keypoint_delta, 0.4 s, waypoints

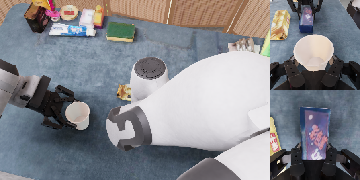R 33 788 284, 0 100 -2, -17 -2 -98, 45. L -194 761 297, 79 59 -17, -19 -2 -98, 65. Camera 823, 0 89 45, 100 0 0

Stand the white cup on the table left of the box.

R496509508491499468506502546 L501508507501504509498499501
